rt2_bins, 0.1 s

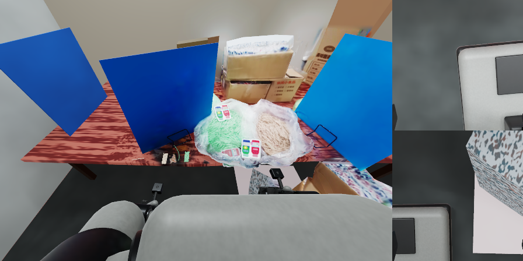R 281 -286 138, 41 0 -91, -2 -100 -1, 89. L 231 233 85, 29 -3 -96, -10 -100 0, 89. Base. Camera 64 58 792, 70 0 -72, -1 -100 0

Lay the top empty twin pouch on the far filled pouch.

0 128 128 128 128 128 128 3 128 128 128 128 128 128 2 132 128 128
